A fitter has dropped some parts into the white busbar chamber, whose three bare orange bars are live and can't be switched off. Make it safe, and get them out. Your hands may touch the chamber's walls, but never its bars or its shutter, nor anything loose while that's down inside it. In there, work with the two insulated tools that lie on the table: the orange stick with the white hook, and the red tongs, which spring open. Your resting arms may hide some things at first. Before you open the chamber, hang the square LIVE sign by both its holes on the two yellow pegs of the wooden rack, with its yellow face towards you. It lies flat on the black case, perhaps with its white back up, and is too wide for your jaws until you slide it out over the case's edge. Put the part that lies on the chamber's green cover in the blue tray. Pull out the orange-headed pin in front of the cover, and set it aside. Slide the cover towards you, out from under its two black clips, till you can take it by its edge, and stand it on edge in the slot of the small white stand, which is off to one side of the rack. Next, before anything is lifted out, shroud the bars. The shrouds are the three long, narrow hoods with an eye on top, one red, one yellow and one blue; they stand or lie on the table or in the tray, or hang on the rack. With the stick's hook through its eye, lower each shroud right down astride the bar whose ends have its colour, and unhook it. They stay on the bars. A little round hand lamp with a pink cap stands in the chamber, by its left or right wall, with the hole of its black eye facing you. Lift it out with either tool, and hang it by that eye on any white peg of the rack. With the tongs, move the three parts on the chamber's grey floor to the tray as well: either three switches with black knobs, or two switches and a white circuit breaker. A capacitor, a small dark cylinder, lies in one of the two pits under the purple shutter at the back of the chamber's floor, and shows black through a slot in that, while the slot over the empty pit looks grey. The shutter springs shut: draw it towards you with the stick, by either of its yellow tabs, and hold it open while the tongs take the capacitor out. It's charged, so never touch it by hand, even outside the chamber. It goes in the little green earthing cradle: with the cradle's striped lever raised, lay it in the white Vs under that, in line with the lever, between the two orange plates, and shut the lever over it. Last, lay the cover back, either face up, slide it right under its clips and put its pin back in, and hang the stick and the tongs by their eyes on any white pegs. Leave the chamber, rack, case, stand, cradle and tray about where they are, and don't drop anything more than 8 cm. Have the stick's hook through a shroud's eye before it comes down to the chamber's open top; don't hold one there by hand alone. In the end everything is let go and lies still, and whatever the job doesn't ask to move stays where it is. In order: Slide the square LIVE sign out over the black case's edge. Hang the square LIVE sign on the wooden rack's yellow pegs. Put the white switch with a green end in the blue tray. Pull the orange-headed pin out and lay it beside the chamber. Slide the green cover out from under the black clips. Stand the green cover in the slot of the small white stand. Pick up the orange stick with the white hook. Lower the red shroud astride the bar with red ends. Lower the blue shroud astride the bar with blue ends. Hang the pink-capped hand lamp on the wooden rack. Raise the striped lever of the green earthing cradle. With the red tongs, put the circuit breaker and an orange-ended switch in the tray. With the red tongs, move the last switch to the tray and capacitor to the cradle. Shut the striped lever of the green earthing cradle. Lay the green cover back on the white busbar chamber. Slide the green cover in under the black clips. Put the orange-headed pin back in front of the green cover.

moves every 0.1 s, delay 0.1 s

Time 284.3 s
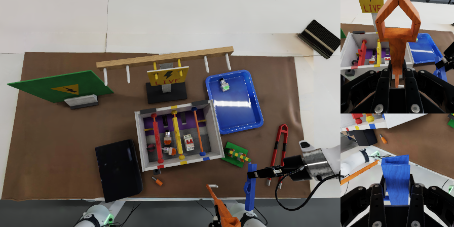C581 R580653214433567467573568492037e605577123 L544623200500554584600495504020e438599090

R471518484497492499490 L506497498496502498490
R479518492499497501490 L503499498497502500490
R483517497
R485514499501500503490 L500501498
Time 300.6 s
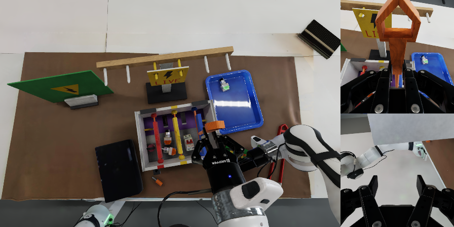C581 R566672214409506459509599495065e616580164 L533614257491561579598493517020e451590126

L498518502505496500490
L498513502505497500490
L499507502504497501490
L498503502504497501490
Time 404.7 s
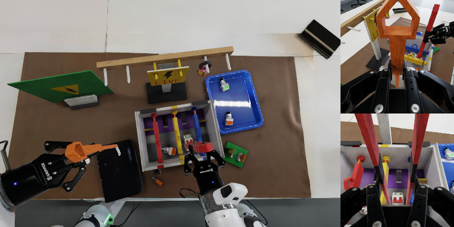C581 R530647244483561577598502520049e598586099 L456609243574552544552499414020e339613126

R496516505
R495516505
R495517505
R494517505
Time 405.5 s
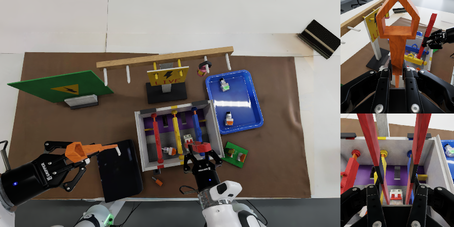C581 R531655243484560578598501519049e594587099 L456609243574552544552499414020e339613126

R493510506
R492507505
R492505505
R492505505
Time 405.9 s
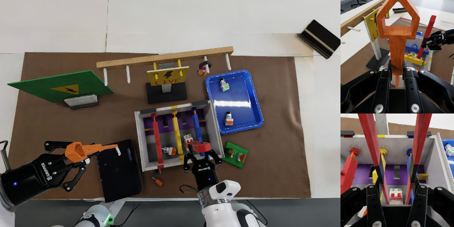C581 R531657244485560578598500519049e592587099 L456609243574552544552499414020e339613126

R492504505
R492504505
R492504505
R493504505
R494503504
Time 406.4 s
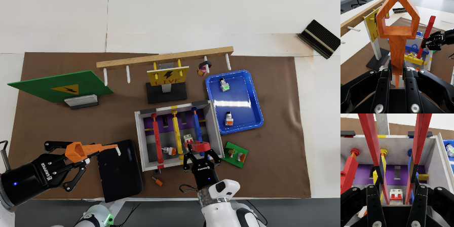C581 R531657244484560578598501520049e592587100 L456609243574552544552499414020e339613126

R494501503
R495498501
R496497500
R499497500
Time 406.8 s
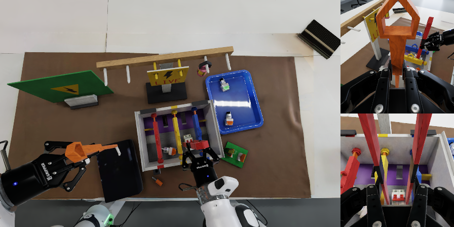C581 R529658245482561577598503521049e591586102 L456609243574552544552499414020e339613126

hold
hold
hold
hold
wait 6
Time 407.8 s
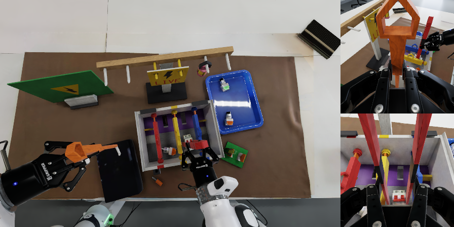C581 R529658245482561577598503521049e591586103 L456609243574552544552499414020e339613126

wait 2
R501499499500500499460
R501499499500500499460
R501499499500500500460
R500499499501500500460
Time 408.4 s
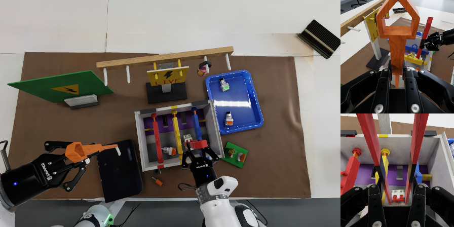C581 R529658245483561577598502521045e591586103 L456609243574552544552499414020e339613126

R500499499501500500460
R500499499501500500460
hold
hold
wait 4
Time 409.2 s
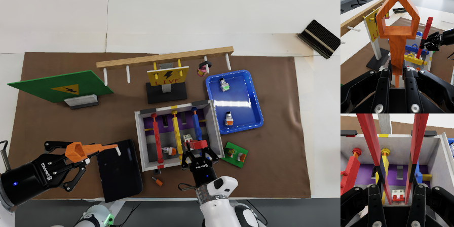C581 R529658245483561577598502521045e591586102 L456609243574552544552499414020e339613126

hold
R502499500
R502499500
R502499500
R502499500
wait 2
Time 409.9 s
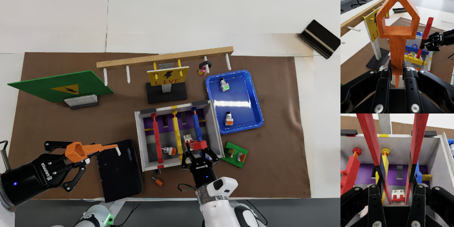C581 R529658245483561578598501521045e591586102 L456609243574552544552499414020e339613126

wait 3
R500495501
R500492501
R500487501
R498484500
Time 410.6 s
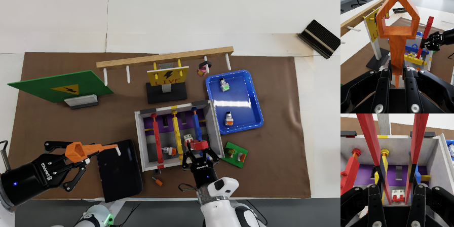C581 R530657245483560578598502520045e592586101 L456609243574552544552499414020e339613126

R497478498500500500490
R496473498
R497469498
R497467498
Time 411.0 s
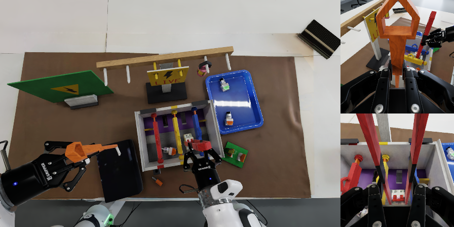C581 R530651245482559579598503519045e594587100 L456609243574552544552499414020e339613126

R498466499498499498490
R498467499498499498490
R498468499497499498490
R498470499497499497490
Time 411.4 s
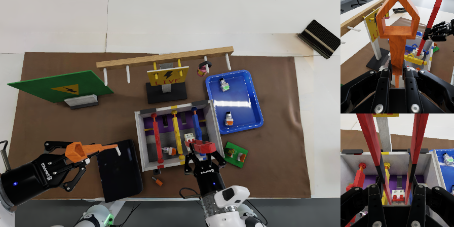C581 R530639245483557580598503518045e598587097 L456609243574552544552499414020e339613126

R498467499497499497490
R498464499497498498490
R498453500496498498490
R498444500496498498490
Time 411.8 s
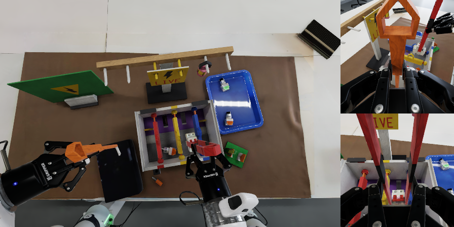C581 R530628245484557581598502518045e602588096 L456609243574552544552499414020e339613126

R513444508496499498490
R527449517496500499490
R548466530495501499490
R562481540494502498490
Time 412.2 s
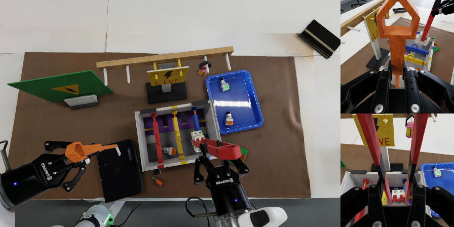C581 R535611247485556582599502516045e605588095 L456609243574552544552499414020e339613126

R570495545494502498490
R571503548494502498490
R570517552494503499490
R569529555494503499490
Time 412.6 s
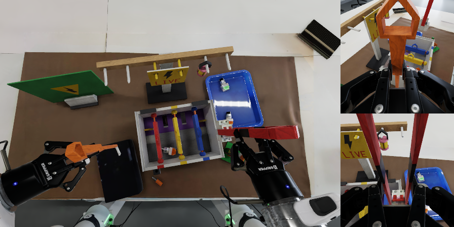C581 R560603258491556582600503510045e608586098 L456609243574552544552499414020e339613126

R565545557495502498490
R562557557495501498490
R558568554495501498490
R556575551495501498490
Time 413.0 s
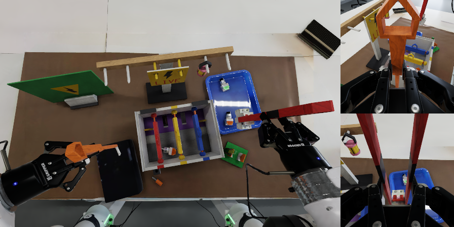C581 R581612271494557582600504505045e609582105 L456609243574552544552499414020e339613126

R554579549495501497490
R554580548496502497490
R553582546496502497490
R551583545496501497490
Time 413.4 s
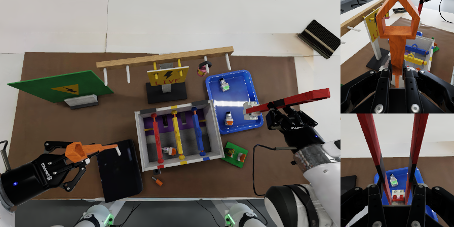C581 R598629281497557582600505500045e609578118 L456609243574552544552499414020e339613126

R538585537495500496490
R526586530495499496490
R511579521495498496490
R504572515495497496490
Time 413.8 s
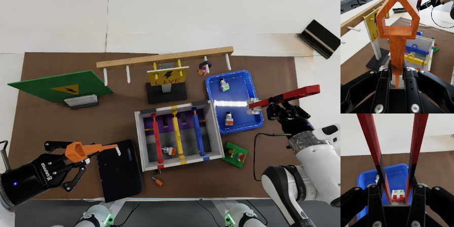C581 R608645288499557582600505497045e610576131 L456609243574552544552499414020e339613126

R500560511496497496490
R499550508496497497490
R500542507496498497490
R501537506496498497490
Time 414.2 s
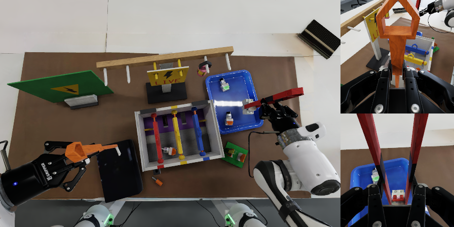C581 R608657289499557582600504498045e608575141 L456609243574552544552499414020e339613126

R501532506496498498490
R501529506496498498490
R501527506496498498490
R501526506496498498490
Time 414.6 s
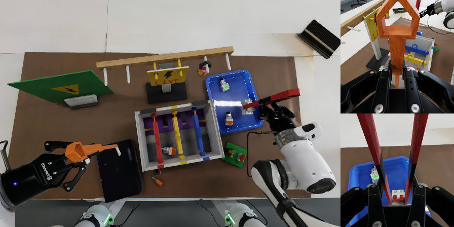C581 R608659289499557582600503498045e608576143 L456609243574552544552499414020e339613126

R501525506496498498490
R501525506496498498490
R501524506496499499490
R501519506497499500490
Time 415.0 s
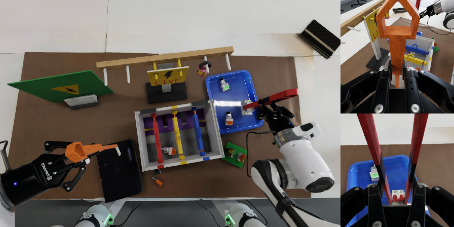C581 R608663290499559581600502500045e608576145 L456609243574552544552499414020e339613126

R500512506
R500505505
R499499503
R498497501
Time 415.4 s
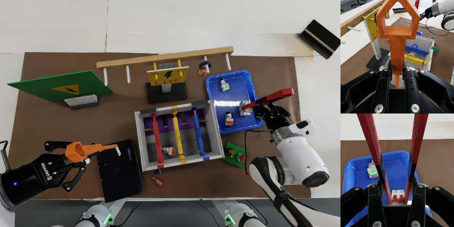C581 R609667291499560580600502499045e609576149 L456609243574552544552499414020e339613126

R497496499
R497498498
R499499497
R500500497
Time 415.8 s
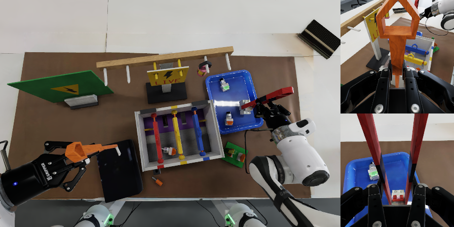C581 R608666292499560580600502500045e609576149 L456609243574552544552499414020e339613126

R501500497
R500499497
R499499497
R499499497
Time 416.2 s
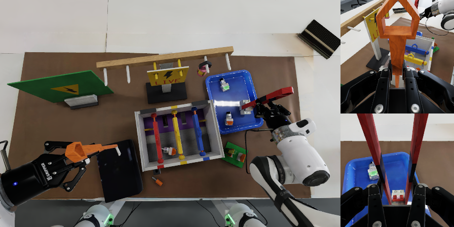C581 R609666292499560580600501501045e609576149 L456609243574552544552499414020e339613126

R499499497
R499499497
R499499497
R500499497
R500499497
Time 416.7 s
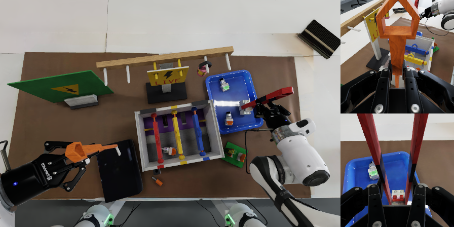C581 R609666292499560580600502500045e609576149 L456609243574552544552499414020e339613126

R500499497
R500499498
R500500498
R500501498
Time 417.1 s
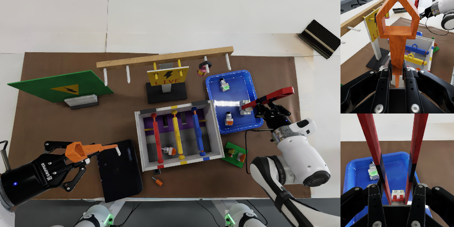C581 R608665291499560580600502500045e609576149 L456609243574552544552499414020e339613126

hold
hold
hold
hold
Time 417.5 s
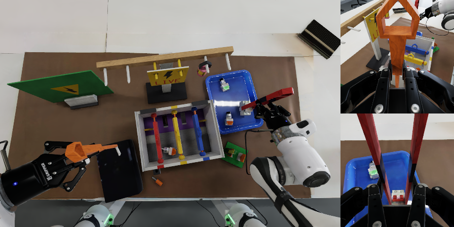C581 R608666291499560580600502500045e609576148 L456609243574552544552499414020e339613126

hold
R500502501
R500504501
R501506501
R502508501
R504509502
R504510503
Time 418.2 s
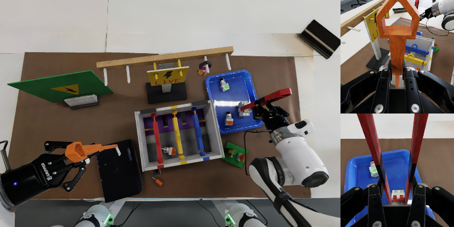C581 R607667290498561579600502501045e609576148 L456609243574552544552499414020e339613126

R504511504
R504512505
R504510507
R505509508
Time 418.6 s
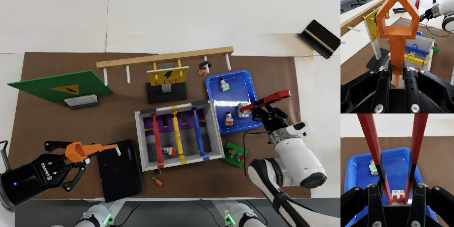C581 R607669289498561579600503500045e608576148 L456609243574552544552499414020e339613126

R505508509
R506507509
R506507509
R505507509
R504507509
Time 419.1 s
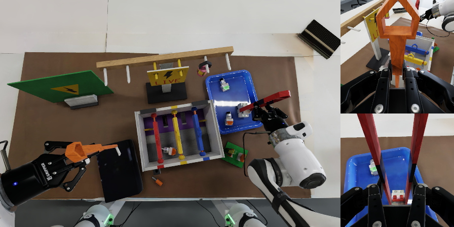C581 R608669289498561580600503500045e608576149 L456609243574552544552499414020e339613126

R502506508
R501503507
R500500500
R500500500500500500490
